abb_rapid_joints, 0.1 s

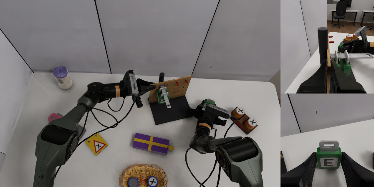R joints 18 136 -59 46 -59 -12, 503 -267 40, 88 -32 -34, -34 -94 -1, 45. L joints -15 143 -106 83 -59 -59, 520 -13 161, 28 -94 -20, -96 -29 0, 5. Camera 76 8 942, 46 3 -89, 5 -100 -1
T_ROB_R: MoveAbsJ [18.3,135.9,-58.6,45.6,-59.0,-11.9], vmax, fine, tool0;
T_ROB_R: g_MoveTo 45.1;
T_ROB_L: MoveAbsJ [-14.8,142.9,-105.9,83.2,-58.9,-58.9], vmax, fine, tool0;
T_ROB_L: g_MoveTo 4.9;

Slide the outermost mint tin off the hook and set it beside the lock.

T_ROB_R: MoveAbsJ [18.1,136.3,-59.1,45.0,-58.5,-11.8], vmax, fine, tool0;
T_ROB_R: g_MoveTo 65.4;
T_ROB_L: g_MoveTo 0.0;
